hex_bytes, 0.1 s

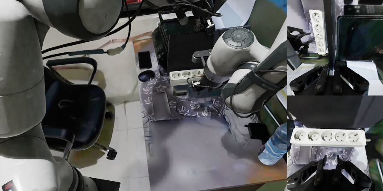R 201 595 530, -2 93 36, 100 -1 7, 45. L 232 427 688, 39 92 6, -10 -3 99, 17. Camera 704, -7 75 66, 100 9 0

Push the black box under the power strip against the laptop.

7E77FF8528048207FF80D81880783B800800800FFD
